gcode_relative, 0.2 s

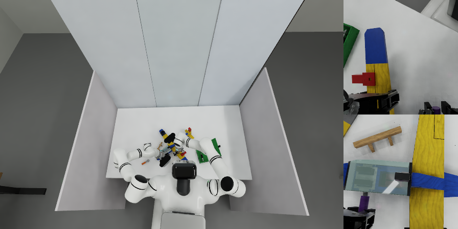R 307 13 69, 0 -1 -100, 66 -76 1, 48. L 264 104 53, 5 -33 -94, -60 75 -30, 22. Camera -90 41 1522, 46 2 -89, 0 -100 -2

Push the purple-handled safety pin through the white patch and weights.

T1 G91 G1 X0.0 Y0.0 Z0.0 A0.0 B0.0 C0.0 S3.8
T2 G91 G1 X-2.2 Y-1.6 Z0.5 A0.0 B0.0 C0.0 S21.8
